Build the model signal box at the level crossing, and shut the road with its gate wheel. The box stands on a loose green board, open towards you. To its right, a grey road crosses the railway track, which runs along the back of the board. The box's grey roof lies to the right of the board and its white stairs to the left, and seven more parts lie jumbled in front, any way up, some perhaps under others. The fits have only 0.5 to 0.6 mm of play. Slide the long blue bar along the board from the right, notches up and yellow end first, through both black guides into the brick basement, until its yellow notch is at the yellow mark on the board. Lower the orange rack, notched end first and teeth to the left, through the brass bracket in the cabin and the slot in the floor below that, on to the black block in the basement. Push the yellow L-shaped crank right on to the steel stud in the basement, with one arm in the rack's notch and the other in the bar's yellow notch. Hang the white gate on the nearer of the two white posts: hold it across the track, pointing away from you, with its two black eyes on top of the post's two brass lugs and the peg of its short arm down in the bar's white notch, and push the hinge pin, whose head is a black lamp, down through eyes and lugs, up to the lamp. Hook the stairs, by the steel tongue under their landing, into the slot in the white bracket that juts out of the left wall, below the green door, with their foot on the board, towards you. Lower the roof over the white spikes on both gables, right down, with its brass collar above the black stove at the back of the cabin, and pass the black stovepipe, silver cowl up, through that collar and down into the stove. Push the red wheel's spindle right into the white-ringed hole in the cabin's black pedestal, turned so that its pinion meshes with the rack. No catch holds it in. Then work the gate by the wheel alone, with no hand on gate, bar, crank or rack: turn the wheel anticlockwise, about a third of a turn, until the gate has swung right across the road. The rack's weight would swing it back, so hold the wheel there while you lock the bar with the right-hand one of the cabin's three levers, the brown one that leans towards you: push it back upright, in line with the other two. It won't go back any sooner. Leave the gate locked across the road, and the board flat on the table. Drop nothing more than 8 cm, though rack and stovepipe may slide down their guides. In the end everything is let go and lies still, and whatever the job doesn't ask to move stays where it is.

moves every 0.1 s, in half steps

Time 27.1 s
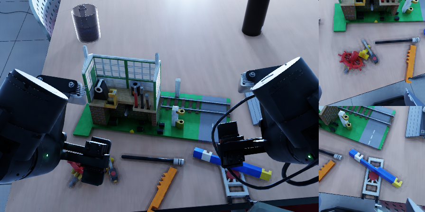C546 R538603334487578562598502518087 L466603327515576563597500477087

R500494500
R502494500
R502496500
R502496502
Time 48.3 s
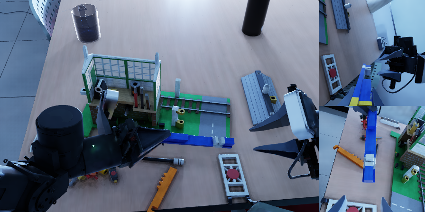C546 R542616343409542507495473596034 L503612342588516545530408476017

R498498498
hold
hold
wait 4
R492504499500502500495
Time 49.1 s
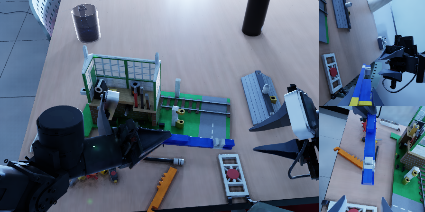C546 R542616343409541506495473596034 L504612342588517544530408476017

R484506501500502500495
R474510504
R471512506
R475512506502502498500
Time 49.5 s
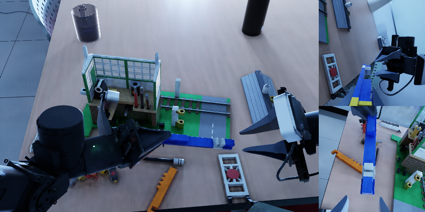C546 R538618343408540506495473596030 L504612342588517544530408476017

R483510507
R487510507
R488510505
R488510503
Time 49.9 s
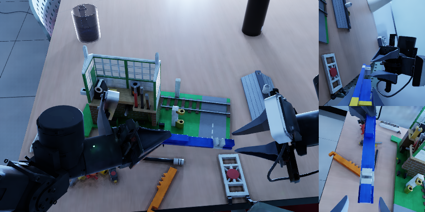C546 R534619344408539507495473596030 L504612342588517544530408476017

R488510505
R492508505
R494506506
R494508504
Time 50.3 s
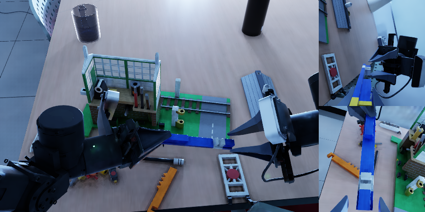C546 R533620344408539507495473596030 L504612342588517544530408476017

R496508504
R500506504
R502504502
R502506502
R502506502
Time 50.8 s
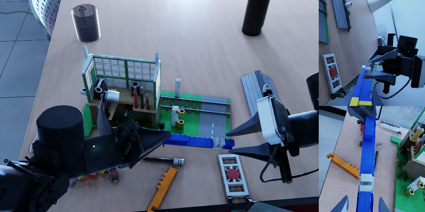C546 R532620344408539507496473596030 L504612342588517544530408476017

R502504502
hold
hold
hold
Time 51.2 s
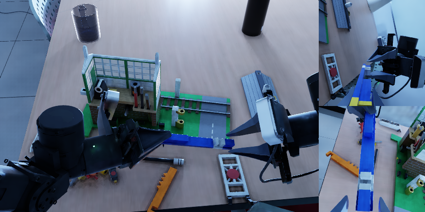C546 R532620344409541508496473596030 L504612342588517544530408476017

R500502500502502500470
R500500500502500500470
R500498502500500500485
R500498502500500500489
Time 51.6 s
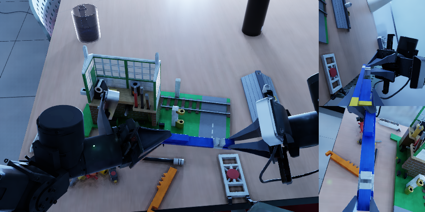C546 R532620344409541508496472596012 L504612342588517544530408476017

R500500500500500500489
R500500500500500500489
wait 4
L498500500500500500519
L498500500500500500519
L500502498500500500514
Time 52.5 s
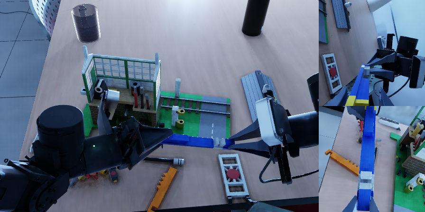C546 R532621344409541509497472596012 L504612342588517544530408476034

L498500500
hold
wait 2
L490500495
L482498493
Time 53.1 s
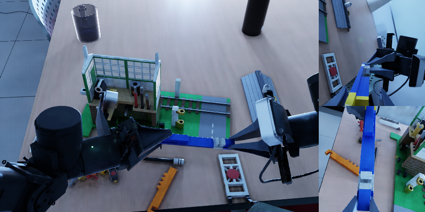C546 R532621344409541509497472596012 L503612341588516544529408476034

L465494487502500502500
L453494481
R501504508498502500490 L447496490512500507500
R505510518494504496490 L446500500519500511500
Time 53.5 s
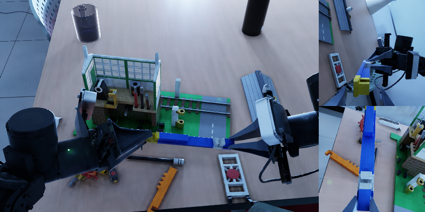C546 R532621345409541508497473596012 L493610340587516546532410471034

R515522537489510489490 L447502514529498516500
R524536552483516483490 L450504522535498519500
R532550558478520478490 L454504525535498519500
R534554559478520476490 L458504521535498519500
